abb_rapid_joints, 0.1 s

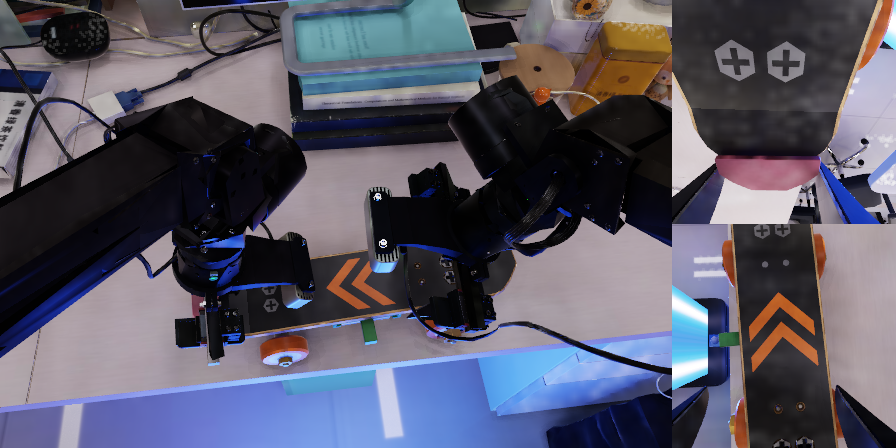R joints 25 94 72 -50 -25 -59, 290 -85 110, 4 48 -88, 100 -3 3, 87. L joints -37 111 92 -78 -14 47, 288 135 88, 0 25 -97, -100 -8 -2, 62. Camera 77 17 605, 49 -5 -87, -11 -99 0
T_ROB_R: MoveAbsJ [24.8,94.4,72.1,-50.4,-25.2,-59.4], vmax, fine, tool0;
T_ROB_R: g_MoveTo 86.9;
T_ROB_L: MoveAbsJ [-36.6,110.7,91.7,-77.9,-13.6,47.3], vmax, fine, tool0;
T_ROB_L: g_MoveTo 61.6;

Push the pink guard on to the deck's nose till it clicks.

T_ROB_R: MoveAbsJ [26.9,86.7,63.3,-41.9,-20.0,-45.9], vmax, fine, tool0;
T_ROB_R: g_MoveTo 87.4;
T_ROB_L: MoveAbsJ [-36.9,110.7,92.2,-78.5,-14.1,47.0], vmax, fine, tool0;
T_ROB_L: g_MoveTo 78.4;
